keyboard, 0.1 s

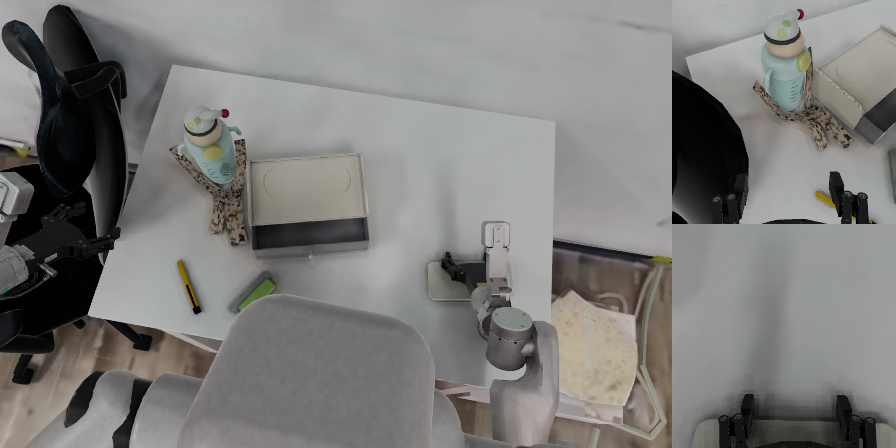R 265 982 282, -1 70 72, 100 0 2, 70. L -387 764 280, 44 60 66, 83 0 -56, 70. Camera 1001, 0 94 34, 100 0 0

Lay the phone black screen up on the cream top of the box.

R> a1 s19 q2
